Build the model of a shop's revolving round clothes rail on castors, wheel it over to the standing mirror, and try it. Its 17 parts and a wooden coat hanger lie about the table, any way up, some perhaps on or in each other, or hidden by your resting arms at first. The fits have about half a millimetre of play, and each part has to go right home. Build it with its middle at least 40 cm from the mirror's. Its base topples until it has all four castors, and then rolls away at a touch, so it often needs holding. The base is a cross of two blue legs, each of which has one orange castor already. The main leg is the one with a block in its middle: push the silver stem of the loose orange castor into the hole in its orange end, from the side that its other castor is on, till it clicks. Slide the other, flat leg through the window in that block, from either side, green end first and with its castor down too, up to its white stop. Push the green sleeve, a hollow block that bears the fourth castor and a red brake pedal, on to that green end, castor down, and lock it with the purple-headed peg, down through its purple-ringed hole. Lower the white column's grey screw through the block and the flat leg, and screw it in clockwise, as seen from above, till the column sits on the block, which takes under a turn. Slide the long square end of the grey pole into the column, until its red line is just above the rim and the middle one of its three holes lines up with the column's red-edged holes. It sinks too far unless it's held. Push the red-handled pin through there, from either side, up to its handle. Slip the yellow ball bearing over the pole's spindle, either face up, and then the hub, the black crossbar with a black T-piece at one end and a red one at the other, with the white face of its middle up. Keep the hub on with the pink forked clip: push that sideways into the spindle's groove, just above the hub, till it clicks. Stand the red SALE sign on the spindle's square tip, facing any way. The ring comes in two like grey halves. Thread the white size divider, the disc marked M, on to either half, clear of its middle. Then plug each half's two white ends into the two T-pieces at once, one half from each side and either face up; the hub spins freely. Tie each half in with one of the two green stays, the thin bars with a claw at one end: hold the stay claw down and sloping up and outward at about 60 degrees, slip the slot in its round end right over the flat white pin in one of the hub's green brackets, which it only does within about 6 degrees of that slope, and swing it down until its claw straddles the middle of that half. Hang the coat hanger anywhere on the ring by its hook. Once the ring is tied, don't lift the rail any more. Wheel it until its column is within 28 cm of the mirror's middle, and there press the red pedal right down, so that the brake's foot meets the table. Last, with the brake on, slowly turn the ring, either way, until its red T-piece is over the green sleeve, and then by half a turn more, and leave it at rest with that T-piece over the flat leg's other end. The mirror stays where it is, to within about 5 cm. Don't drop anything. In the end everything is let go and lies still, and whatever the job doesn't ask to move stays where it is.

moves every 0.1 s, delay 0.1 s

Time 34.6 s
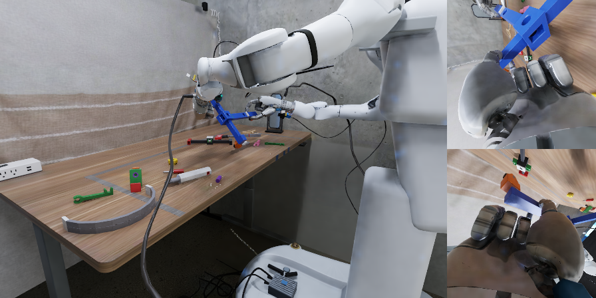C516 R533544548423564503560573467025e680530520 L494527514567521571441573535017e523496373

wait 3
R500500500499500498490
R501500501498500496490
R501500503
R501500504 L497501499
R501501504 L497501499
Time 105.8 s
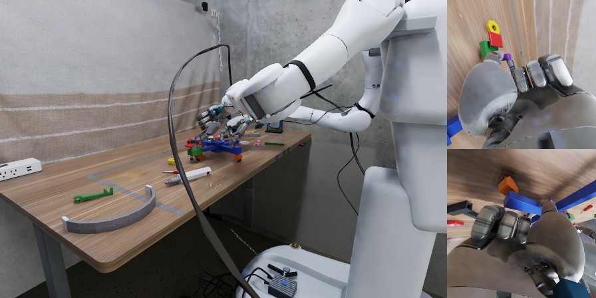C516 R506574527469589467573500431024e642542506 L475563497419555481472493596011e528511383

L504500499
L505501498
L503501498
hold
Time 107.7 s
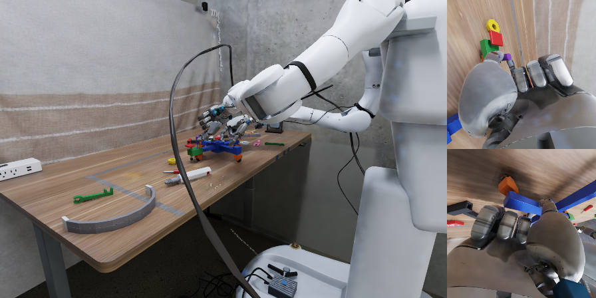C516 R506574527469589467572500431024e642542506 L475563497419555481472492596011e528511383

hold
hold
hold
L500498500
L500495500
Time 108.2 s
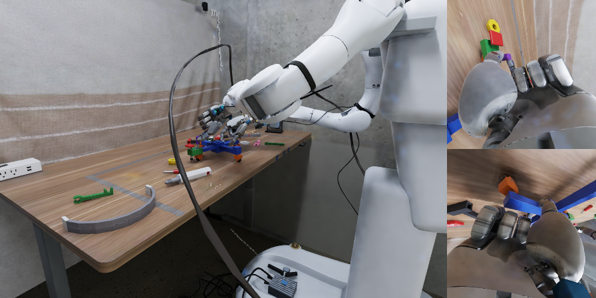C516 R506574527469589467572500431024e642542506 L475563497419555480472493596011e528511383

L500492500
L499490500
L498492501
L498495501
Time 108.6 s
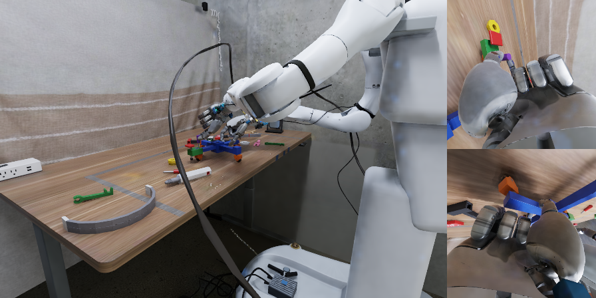C516 R506574527469589467572500431024e642542506 L476561497419555480472493596011e527510383

L498497500
L498497500
L498497501
L498497500
L498497500
L498497500
L498497501
L499497501
L499497501
L499498500
L499498500
L499498501
L500498501
L499498501
L499498501
L500498501
L500498501
L499498501
L499498501
L500498501
L500498501
L499498501
L499498501
L499500498501500501493
L498501496
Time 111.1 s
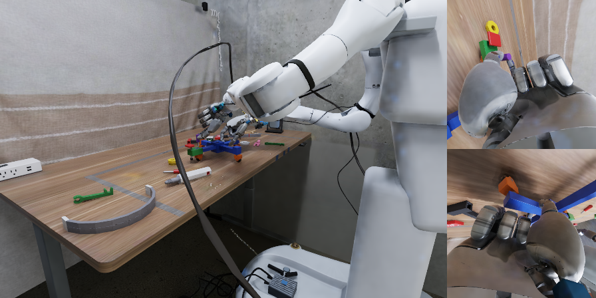C516 R506574527469589467572500431024e642542506 L475561497419555481472492596011e527510382

L498503495
L499501497
hold
hold
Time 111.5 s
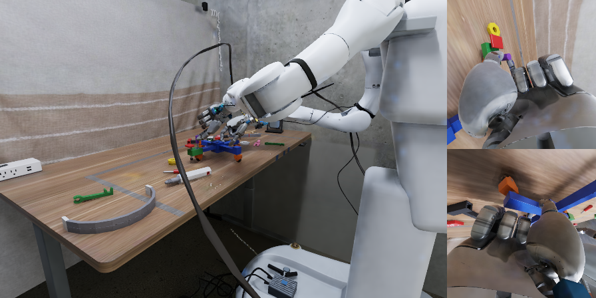C516 R506574527469589467572500431024e642542506 L475562495419555481472493596011e528510381

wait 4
L500502500
L500505500
L500506500
L501507500
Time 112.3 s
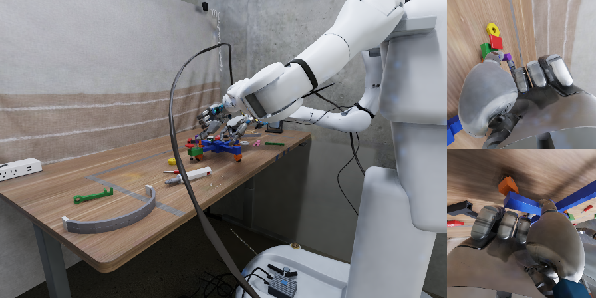C516 R506574527469589467572500431024e642542506 L475562495418554481472492596011e528510381

L502508501
L502507500
L502508500
L502511499
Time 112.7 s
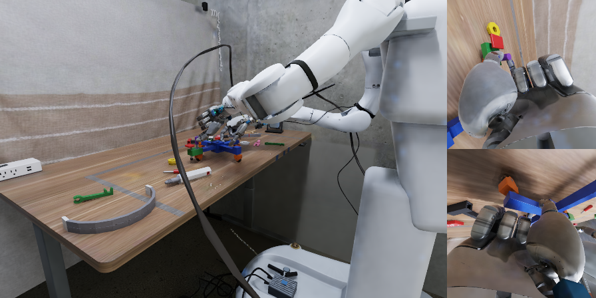C516 R506574527469589467572500431024e642542506 L474563496418554481472491596011e528511381

L502510499
L502511498
L500500500500500500493
L500500500
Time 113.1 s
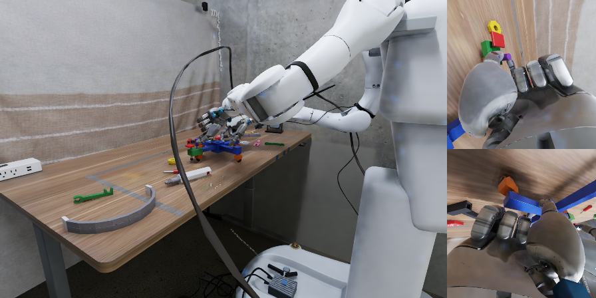C516 R506574526469589467573500431024e642542506 L474565496418554481472491596011e529512382

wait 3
L500500501498500501493
L500501503496500503493
L500502501499500503493
L501503499504500502493
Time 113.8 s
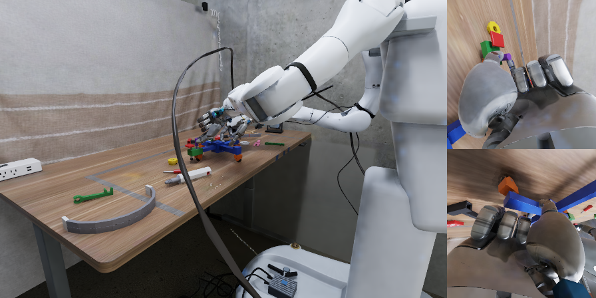C516 R506574527469589467572500431024e642542506 L474565496417552480472492596011e529512382

L501504497505500499493
L500505497504500496493
L498502498501500495493
L498502499498500494493
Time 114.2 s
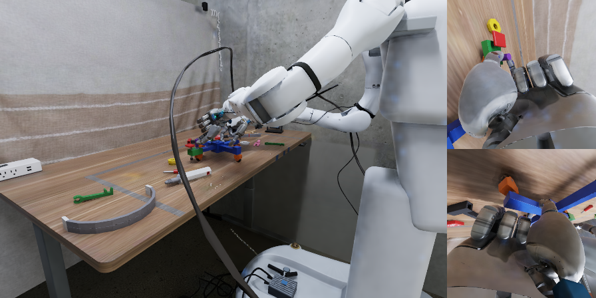C516 R506574527469589467572500431024e642542506 L474566496418555483472487595011e529512381

L498501501495500497493
L499501502493500501493
L500501501498500503493
L500502500502500504493
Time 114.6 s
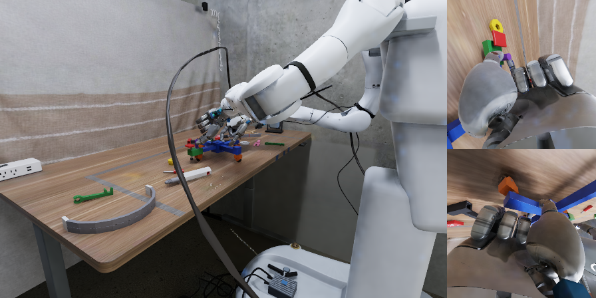C516 R506574527469589467572500431024e642542506 L474566496420556480472494596011e528511383

L501502498
L501502498
L500502499
L500503499
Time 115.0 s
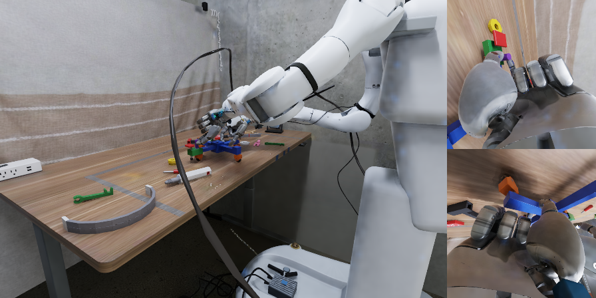C516 R506574527469589467572500431024e642542506 L474567496418554481472491596011e529512382

L500500500
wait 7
L500496500
L500493500
L500490501
L500489501
L499489500
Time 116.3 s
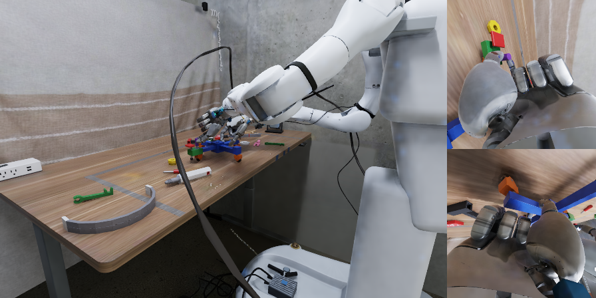C516 R506574527469589467573500431024e642542506 L475564496418554481472492596011e528511382

L499489500
L499493500
L499497501
L499500499
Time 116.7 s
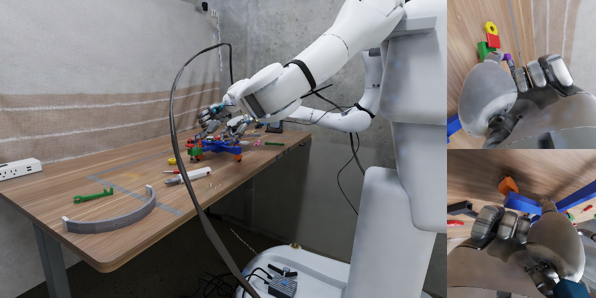C516 R506574527469589467573500431024e642542506 L474561497418554481472491596011e528510382

L500500499
hold
L501500498
L502501495
L502502496
L502502498
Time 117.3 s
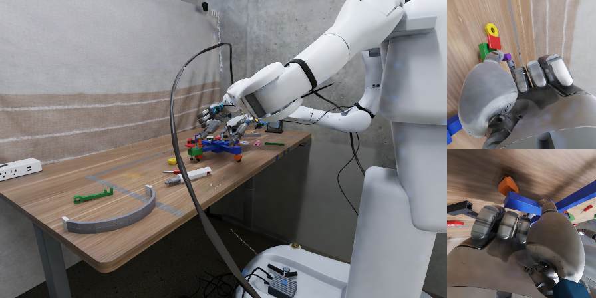C516 R506574527469589467573500431024e642542506 L475561496418554481472491596011e528510381

hold
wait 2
L500504500
L500506500
L500506500
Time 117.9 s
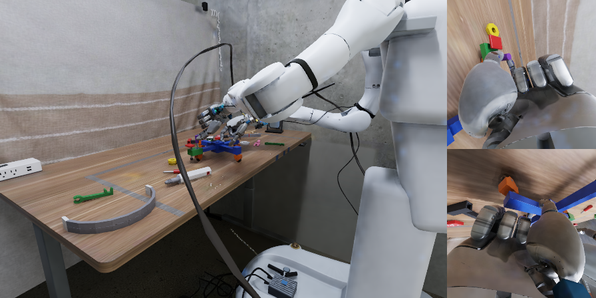C516 R506574527469589467573500431024e642542506 L475562495418554481472491596011e528510381

L502508500
L501509500
L502508500
L500500500
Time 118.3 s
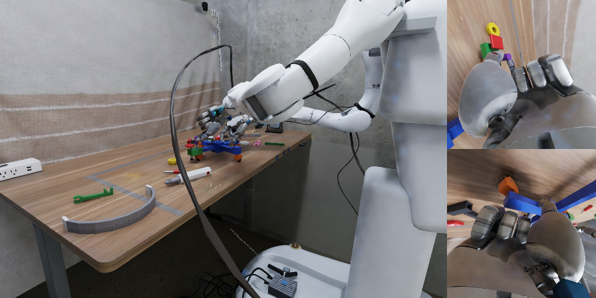C516 R506574527469589467572500431024e642542506 L474563496418553481472490595011e528511381

L500500500500500500493
hold
hold
hold
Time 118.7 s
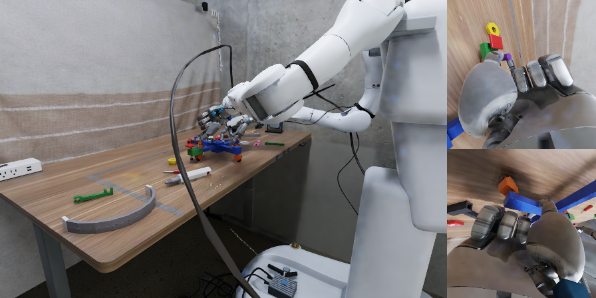C516 R506574527469589467572500431024e642542506 L474563496418553481472490595011e528511381

L501502501498500501493
L501502501496500503493
L502502500499500503493
L502502499504500502493
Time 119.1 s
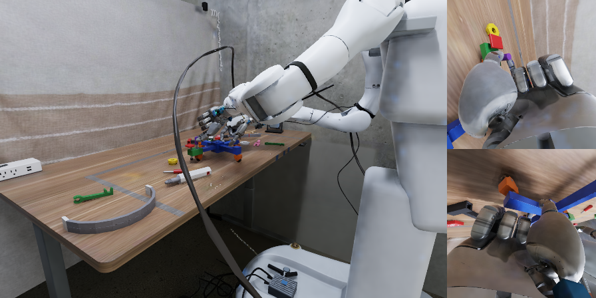C516 R506574527469589467572500431024e642542506 L474563496416551480472492596011e528512382

L501503498505500499493
L500505497504501495493
L497501498501500494493
L497501499498499494493
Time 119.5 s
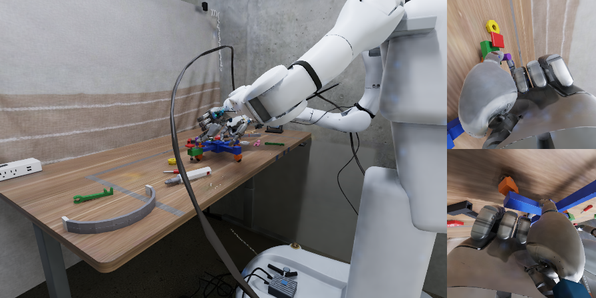C516 R506574526469589467573500431024e642542506 L475564496418554483472487595011e529512380

L498501501495500498493
L499501502493500501493
L500501501497500503493
L500501499502500504493
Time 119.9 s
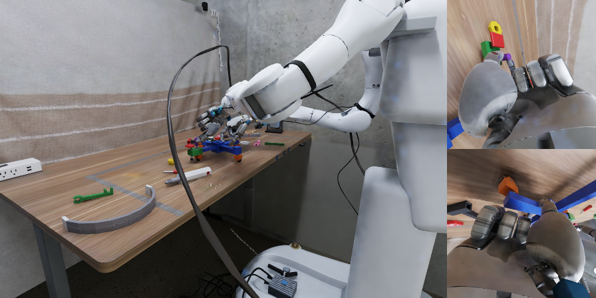C516 R506574526469589467573500431024e642542506 L474564496419554480472493596011e528511382

L501503498
L501504498
L500502499
L500503499
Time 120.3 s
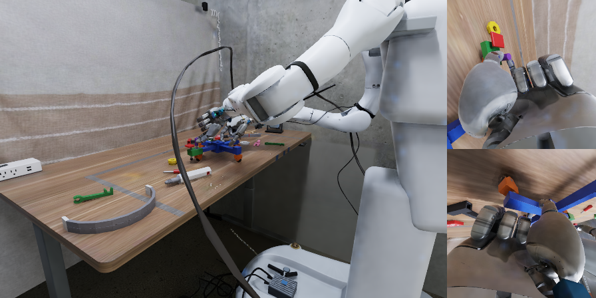C516 R506574526469589467573500431024e642542506 L474565496417553481472490595011e529512381

L500500500
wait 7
L500503500
L500506500
L500509500
L500500500
L500500500
hold
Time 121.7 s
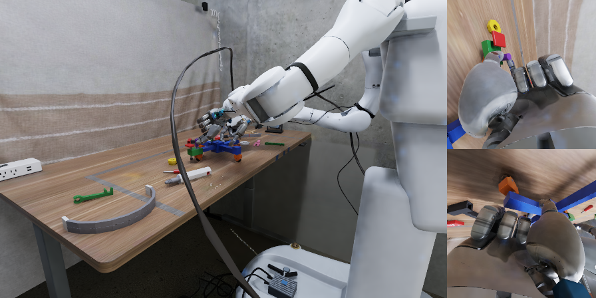C516 R506574527469589467572500431024e642542506 L474565496418553481472490595011e529512382

hold
hold
L500500501499500502493
L501501501497500503493
L501502500500500503493
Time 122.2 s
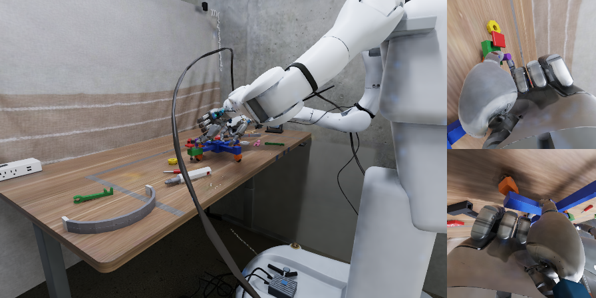C516 R506574527469589467572500431024e642542506 L474565496417552480472491596011e529512382

L501502499504501503493
L501503497505500499493
L500503497505500496493
L498501499502500495493
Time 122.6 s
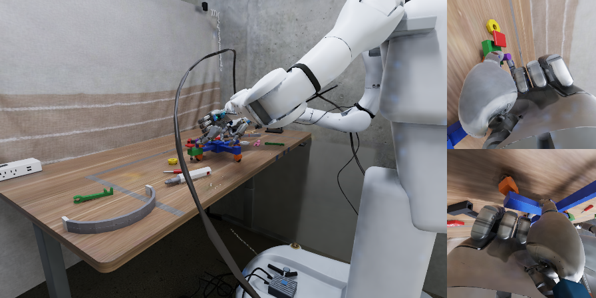C516 R506574527468589468572500431024e642542506 L475566496416552483472487595011e530513381

L498501500498500494493
L498500502495500497493
L499499503494500501493
L500500502498500503493
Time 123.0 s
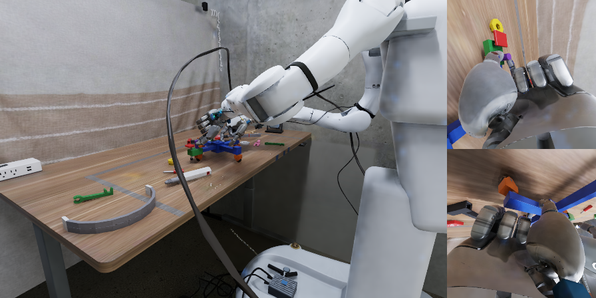C516 R506574526469589467573500431024e642542506 L474567496419556480471492596011e529512382

L500501500503500504493
L501501499503500502493
L501502499
hold
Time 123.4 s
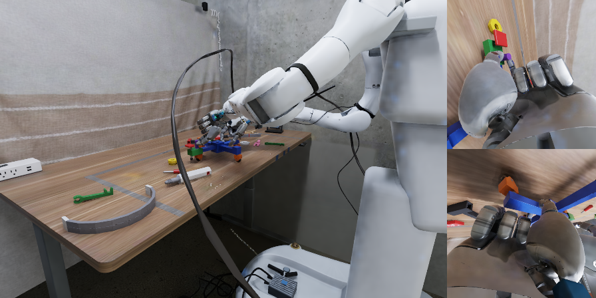C516 R506574527468589467572500431024e642542506 L474567496417553481472490595011e529513382

L500502500
L500500500
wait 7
L500500500500500500522
L500500500500500500522
L500500500500500500513
hold
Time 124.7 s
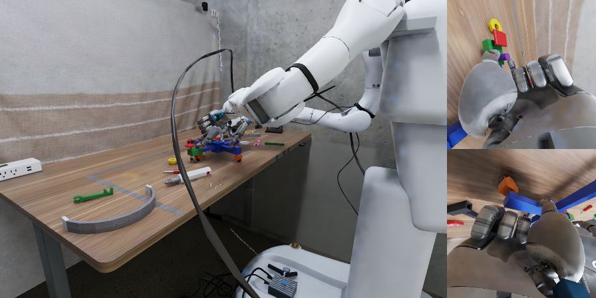C516 R506574526469589467573500431024e642542506 L474567496417553481472490595026e529513382

hold
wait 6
L512493503
L523485506
L528479506
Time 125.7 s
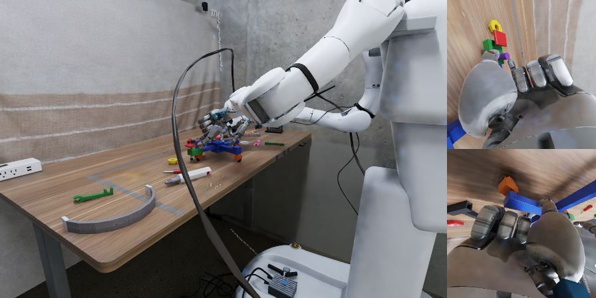C516 R506574527469589467573500431024e642542506 L477565497417553480471490595027e529513382

L526477503500500499500
L518473488501496497507
L513470477501493496507
L503475460501490495511
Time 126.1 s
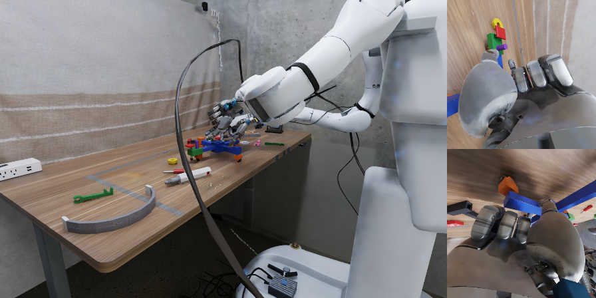C516 R506574527469589467573500431024e642542506 L486556494420556477467492594031e529511380

L501482451501488493509
L497501444501486493510
L498516445501487493507
L501535449500488492505
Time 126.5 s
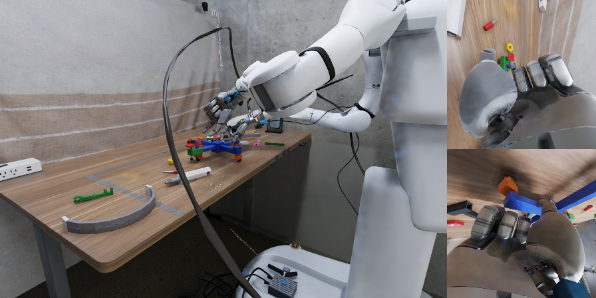C516 R506574527469589467573500431024e642542506 L486552474431564465450494587044e531506368

L501541457500490494500
L502546465500492495500
L501548470499493495500
L502531482499496497500
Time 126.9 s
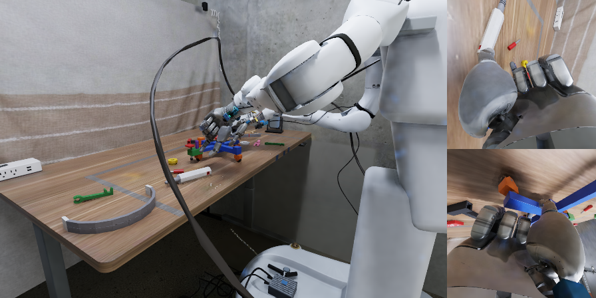C516 R506574527469589467573500431024e642542506 L485567459442569458439497579047e537504359

L502513492
hold
hold
hold
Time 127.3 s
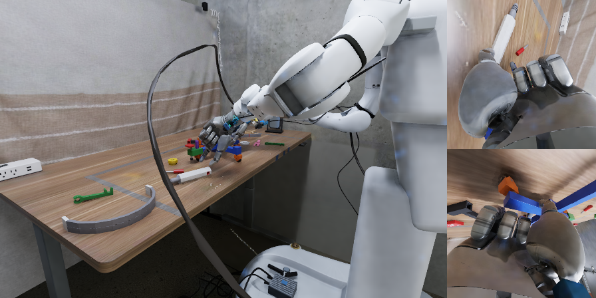C516 R506574527469589467573500431024e642542506 L486573456444570456437499578047e539504357

L495508495
L490514491500501499500
L491514489
L492511491
L493510493
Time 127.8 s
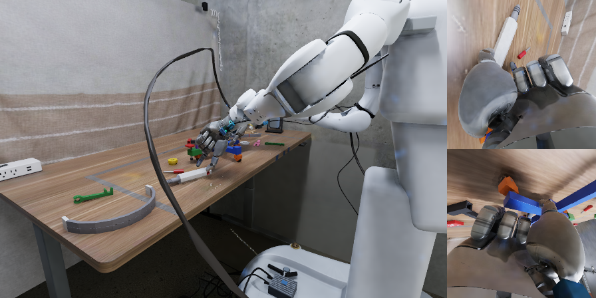C516 R506574527469589467573500431024e642542506 L483577453444571457438499578047e539503356

L493510492
L495507494
L496506496
L497506496
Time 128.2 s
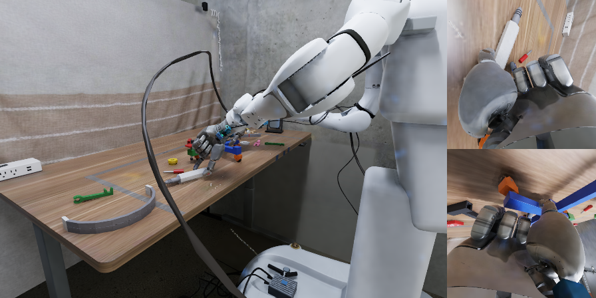C516 R506574527469589467573500431024e642542506 L480580451444570456438499578047e539503356

L497507495
L496506495e505505499
L496506496e505505499
L497502498
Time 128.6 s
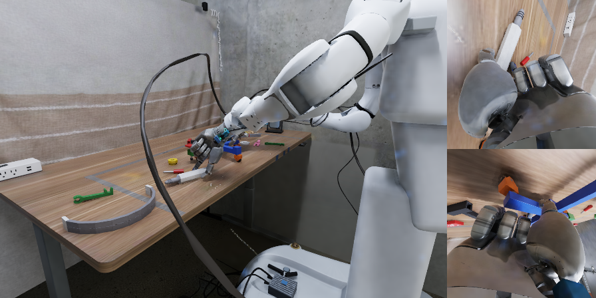C516 R506574527469589467573500431024e642542506 L479583450444571456438499578047e540504355

hold
L500499500500500500460
L500500500500500500460
L500499500500500500477
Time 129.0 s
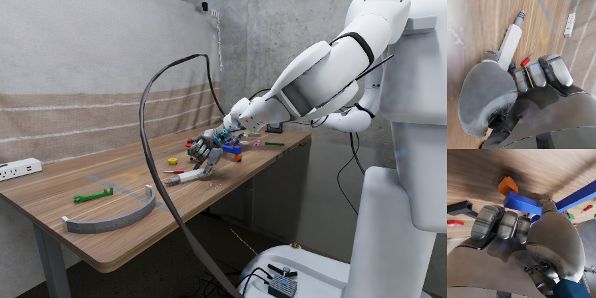C516 R506574527469589467573500431024e642542506 L478583449444571456438499578027e541504355

L500499500500500500477
L500499501500500500477
L499499501
L499499500
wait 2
L500483503502499499490
L501467506503499498490
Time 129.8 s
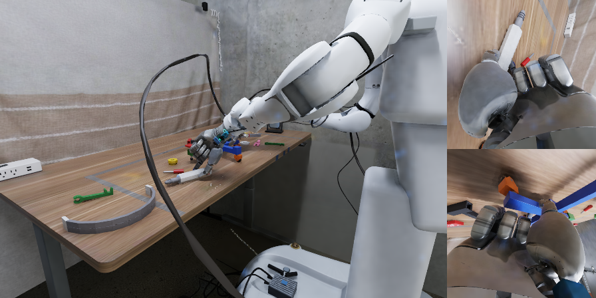C516 R506574527469589467573500431024e642542506 L479582449445571456437500578027e540503355

L501450518509497497490
L502444526515494494490
L503441536521491492490
L503440541524490490490e500509505
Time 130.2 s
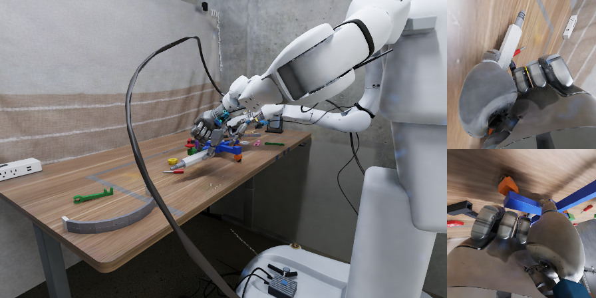C516 R506574527469589467573500431024e642542506 L482566456456582464432495573027e539499354

L507442547527489488490e503521511
L507446547529487487490
L509454548529487486490
L511461548529487485490
